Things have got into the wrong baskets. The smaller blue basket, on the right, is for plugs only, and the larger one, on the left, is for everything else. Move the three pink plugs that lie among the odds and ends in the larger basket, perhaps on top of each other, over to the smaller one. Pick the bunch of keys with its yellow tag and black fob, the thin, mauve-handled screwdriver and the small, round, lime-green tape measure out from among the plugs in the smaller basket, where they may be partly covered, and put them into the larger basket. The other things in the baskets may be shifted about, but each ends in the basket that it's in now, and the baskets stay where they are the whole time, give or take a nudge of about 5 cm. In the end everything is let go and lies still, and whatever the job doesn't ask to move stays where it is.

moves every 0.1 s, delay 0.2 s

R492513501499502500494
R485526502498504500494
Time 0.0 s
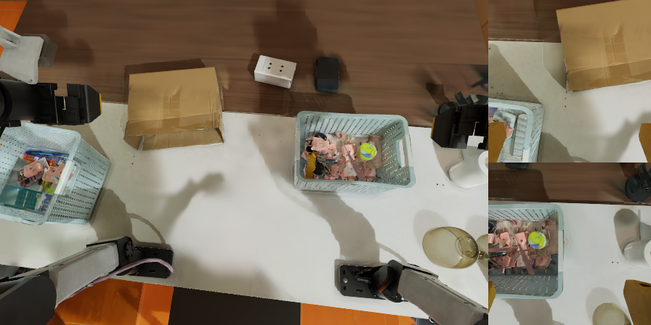C571 R593605301502589546600501493094 L417600316502586551600501493094

R480531503499509499491
R481528502500515498494
R484526502501520497491
R487527504501523497493
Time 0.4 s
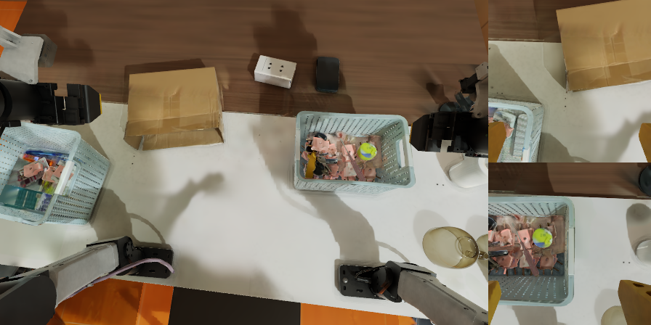C571 R586616302503590543600500492083 L417600316502586551600501493094

R488528505501524496491
R489528505501524496494
R489529506501524496491
R489530507500524496493
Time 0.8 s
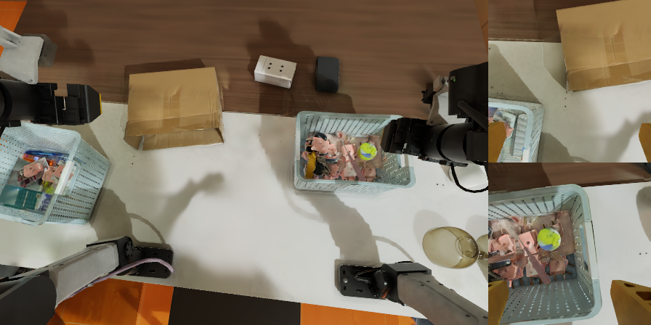C571 R579626304513591540597496476072 L417600316502586551600501493094

R488530507501524496490
R489528508502524496493
R495518506503519497500
R499516506504517497494
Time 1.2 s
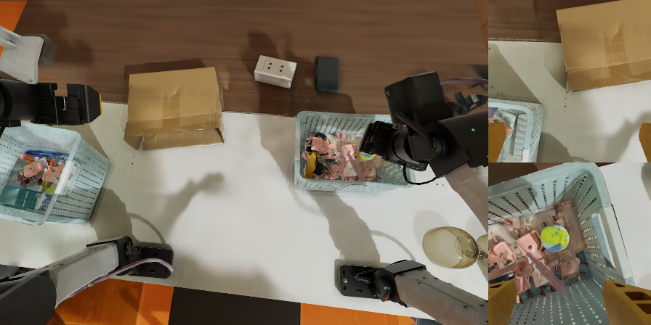C571 R573638305524591533591491458060 L417600316502586551600501493094

R500515506504514497494
R499517506503512497500
R500515504502510498500
R502510506503508498500
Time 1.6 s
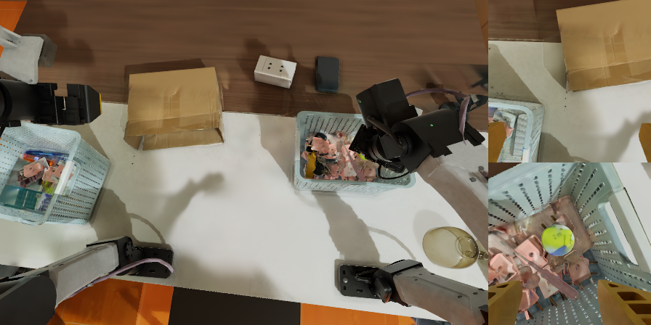C571 R571644307530590530584490447054 L417600316502586551600501493094

R502507507503505499500
R502507507503504498500
R503508506502503498500
R504508506502503498500
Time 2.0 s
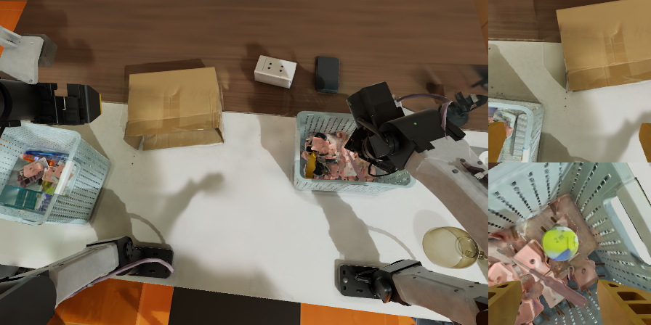C571 R571647308531590530581491442054 L417600316502586551600501493094

R504507506502503499500
R504505505502502499500
R504503503502502498500
R504502502501502498500
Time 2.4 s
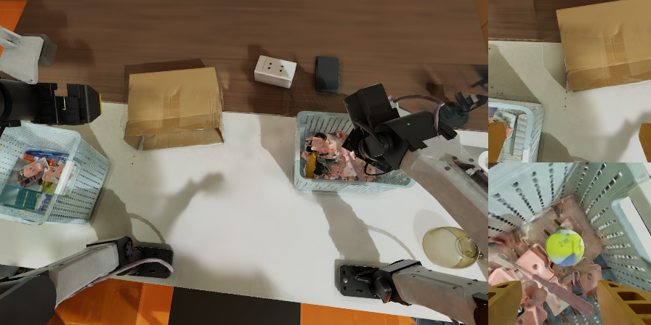C571 R571649310531590532581492442054 L417600316502586551600501493094

R504501502501502498500
R504500502501502498500
R504500502502502498500
R504500502
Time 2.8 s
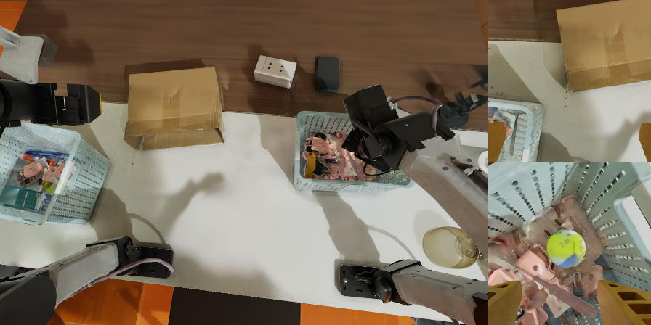C571 R571650310532589531581492442054 L417600316502586551600501493094

R503500501
hold
hold
hold
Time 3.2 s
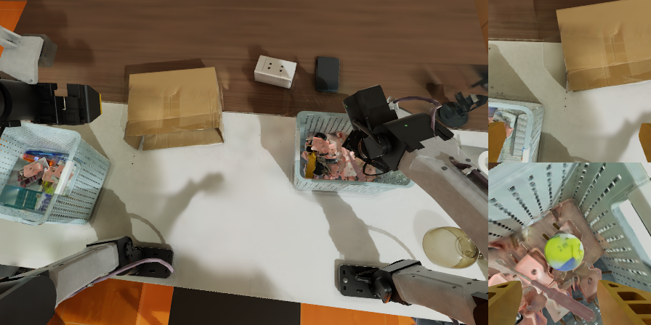C571 R572650310533589532580492440054 L417600316502586551600501493094

hold
R506510505
R511519509
R511518505
R508519502496497500500
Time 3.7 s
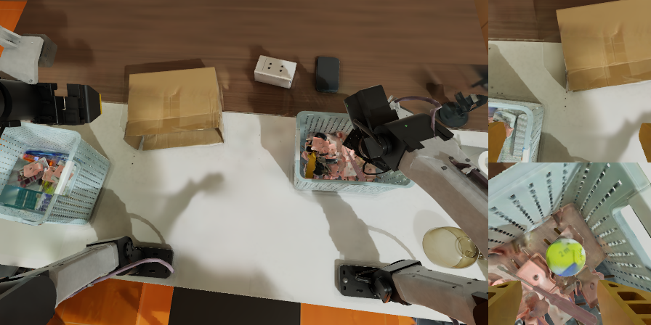C571 R574652313534588534578494438054 L417600316502586551600501493094

R505517504497496500500
R504518504497496501500
R501514501497496501500
R499511500497496501500
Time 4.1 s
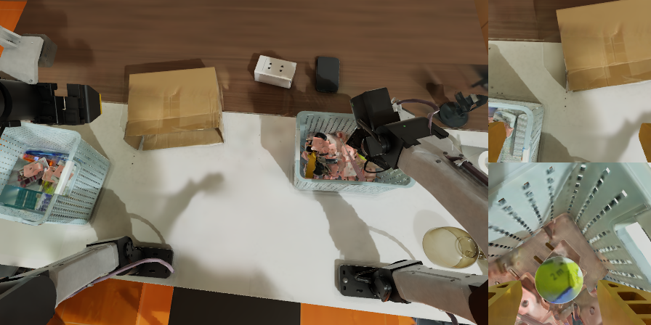C571 R577658314535588533577493437054 L417600316502586551600501493094

R498510501498496501500
R499511501498497501500
R499511501497497501500
R499508500497497501500
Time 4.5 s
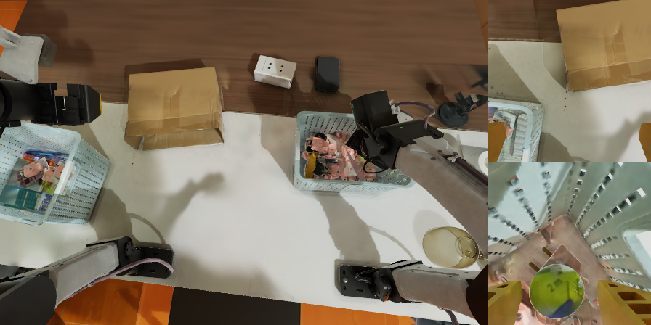C571 R578661315535588533578492437054 L417600316502586551600501493094

R498508501498497501500
R498509501498497502500
R498508500498497502500
R498506499498496501500
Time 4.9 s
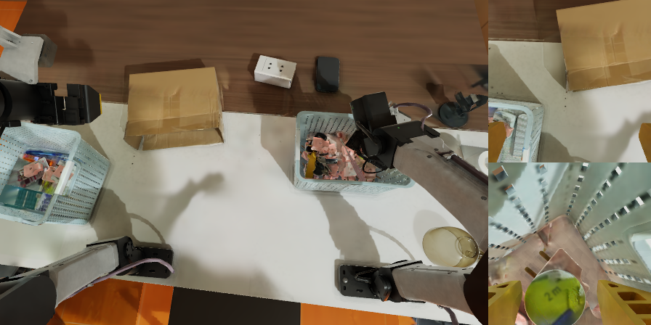C571 R578663316535588533577492437054 L417600316502586551600501493094

R498504499498496501500
R498503499498497501500
R498502499498497501500
R498502499498497501500
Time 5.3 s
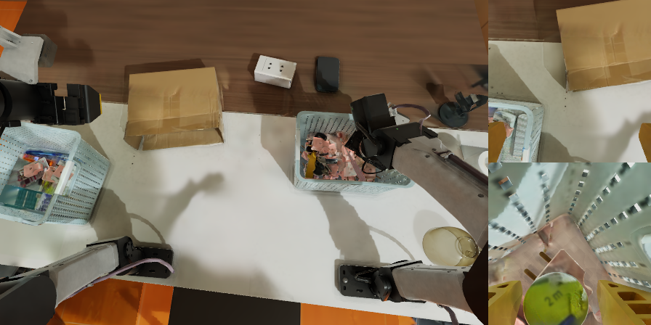C571 R578664316535588533578492438054 L417600316502586551600501493094

R498502499
R498501499
R499501500
hold
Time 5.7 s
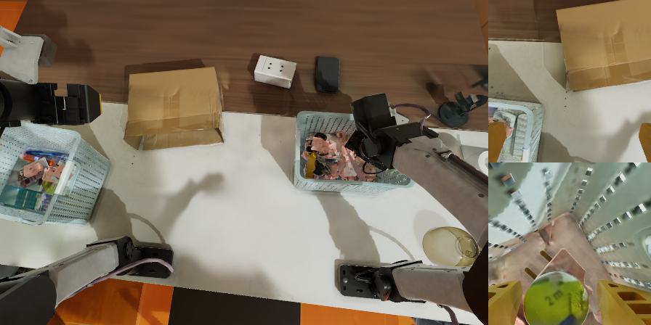C571 R578665316534589532579492440054 L417600316502586551600501493094

hold
hold
hold
R500499500500500500460
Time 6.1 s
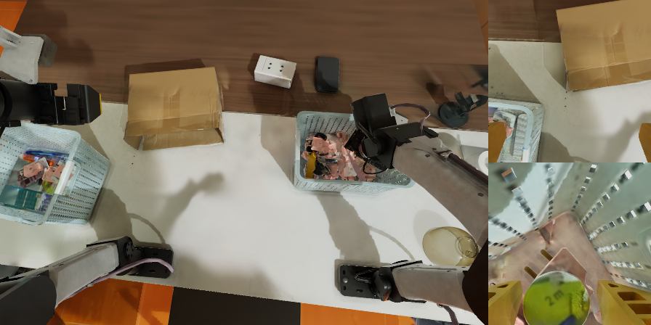C571 R578665315533589532580492440054 L417600316502586551600501493094

R500499500501501500460
R500499500501501500467
R500499500500500500471
R500499500500500500471
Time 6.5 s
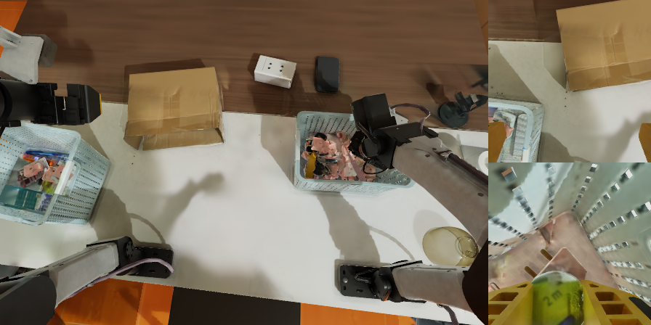C571 R578665315533589532580492440030 L417600316502586551600501493094

R500499500501500500471
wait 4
R496487501502500500490
R493475502503500501490
R491463504506500501490
R487452512510500502490
R484445511511500502490
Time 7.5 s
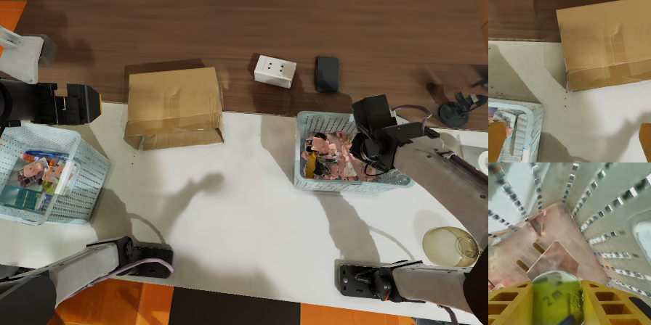C571 R578663312534590528580489441030 L417600316502586551600501493094

R483444504509500502490
R484445499508501502490
R488457503508501501490
R486458501508500501490
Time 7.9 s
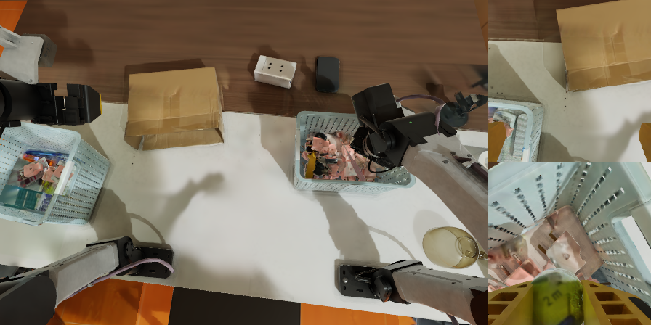C571 R574650311532590531581491442030 L417600316502586551600501493094

R483458496505498500490
R480454494505497501490
R477453495507496501490
R475457493506496501490
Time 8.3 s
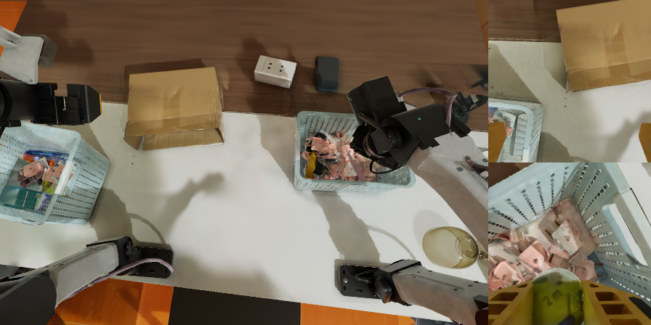C571 R569640308531590531583490445030 L417600316502586551600501493094

R472463492505495500490
R471466492505496501490
R468470492505496501490
R466474493505496501490
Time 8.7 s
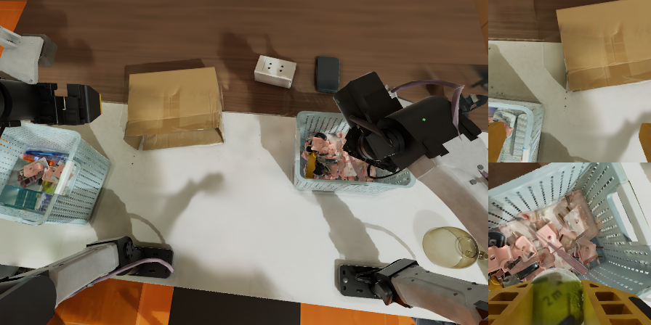C571 R560631303529590533587489452030 L417600316502586551600501493094

R463478494505496500490
R462482494504496500490
R461485495504496501490
R460487495505496501490
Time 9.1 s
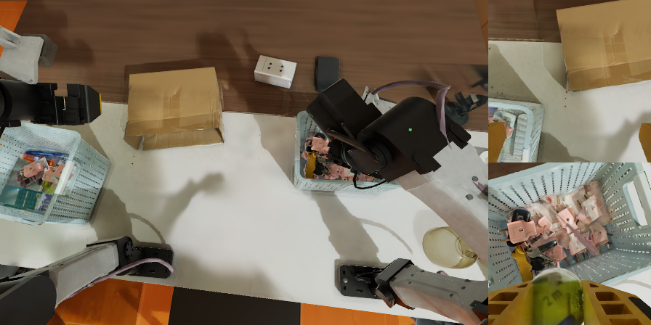C571 R549625298526590536591490460030 L417600316502586551600501493094

R459490494504496501490
R458493494504496501490
R459497494504497502490
R459499494504496501490
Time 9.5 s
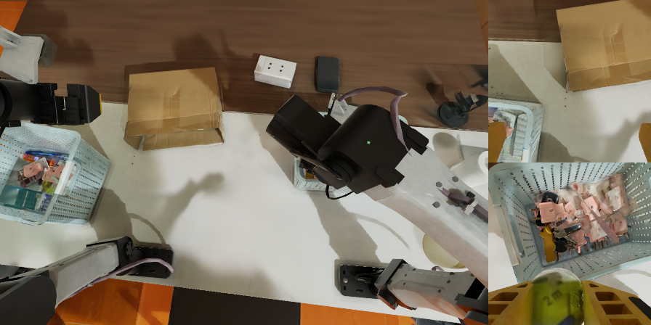C571 R535624295523590538594490467030 L417600316502586551600501493094

R461503494504496501490
R461507494504496501490
R464512494503495501490
R463515496504495502490
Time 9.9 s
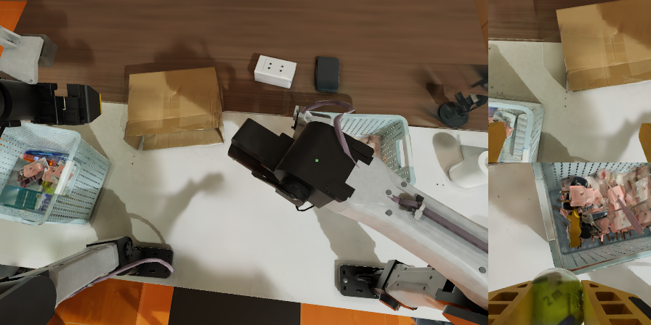C571 R524627291521589539596489474030 L417600316502586551600501493094

R466520496504494502490
R471527494503494500490
R477534493501494498490
R480537494501494497490
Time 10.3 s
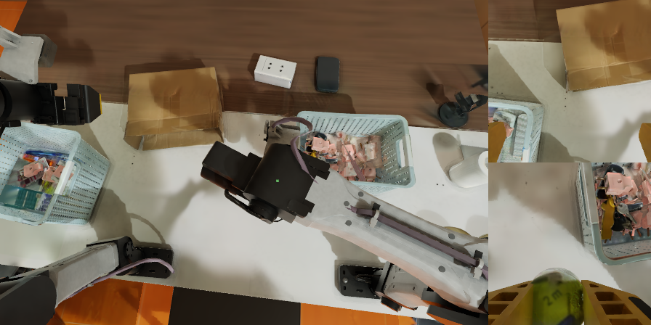C571 R512634289514589543598494481030 L417600316502586551600501493094

R484538495501493497490
R487539494501493497490
R490540495501493496490
R492541496501493496490
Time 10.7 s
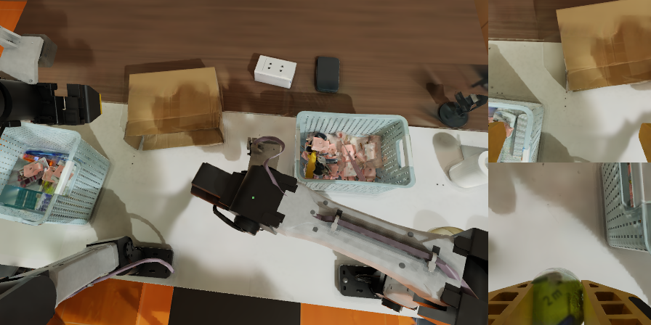C571 R506646288510589544599495487030 L417600316502586551600501493094

R494542497500495496490
R496542497500496495490
R497542497500497496490
R498542497501497496490
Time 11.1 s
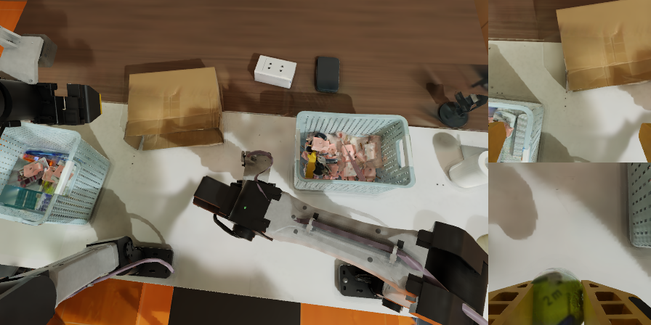C571 R503660287509589545599495490030 L417600316502586551600501493094

R500537498501498496490
R501532498501498496490
R501524499501498497490
R501518500501499497490
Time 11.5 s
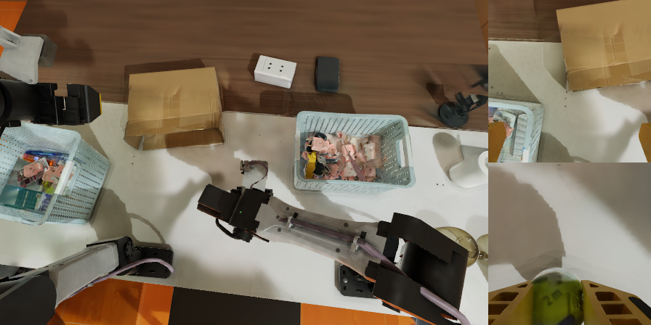C571 R503672286509589545599494491030 L417600316502586551600501493094

R501511500501499497490
R500507500501499497490
R500504501501499498520
R499503501501498498520
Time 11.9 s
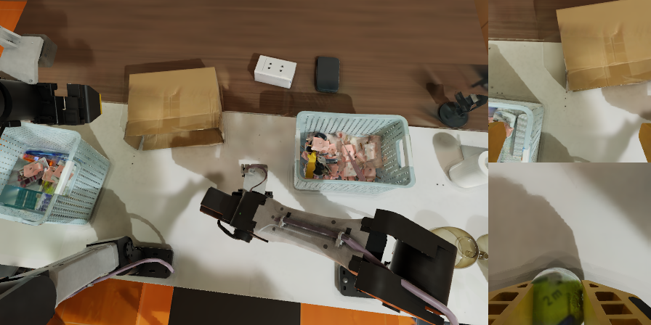C571 R503676286510589544599493491030 L417600316502586551600501493094

R499503501501499498517
R500503501
R499503501
hold
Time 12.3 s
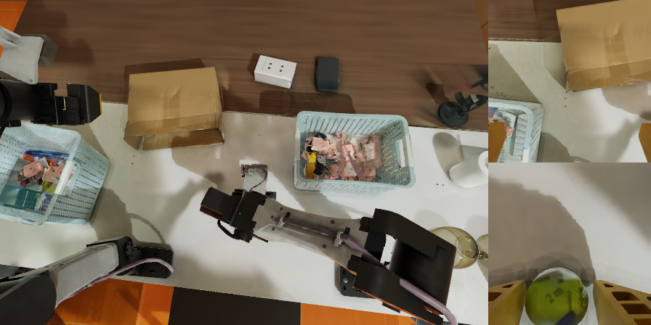C571 R503677286511589544599492491048 L417600316502586551600501493094

R498499500
R498498500
R494485501502499502500
R491472503502499504500
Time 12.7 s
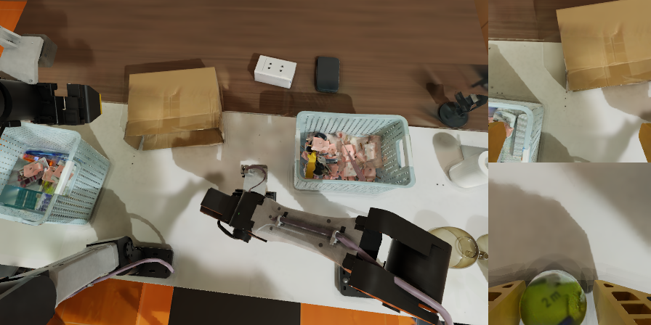C571 R504677286512589545599491492048 L417600316502586551600501493094

R488459505503500506500
R485449507503500508500
R487442506503500509500
R491440504503500508500
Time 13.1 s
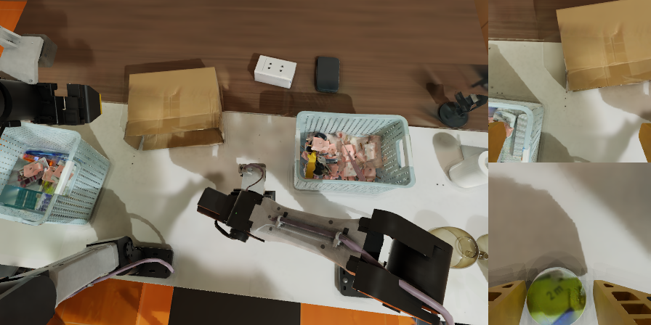C571 R502671287512588545599490492048 L417600316502586551600501493094

R495440502502500506500
R495454502502500506500
R497455502501499506500
R502452501498499504500
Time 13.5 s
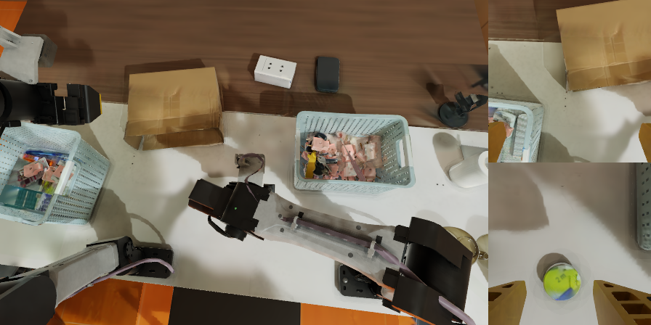C571 R501657288510588546599493492048 L417600316502586551600501493094

R502447501497498504500
R505445502496497506500 L490508495499497500495
R512447502494497505500 L480516490498494499495
R513458502495498505500 L480516489498494499500
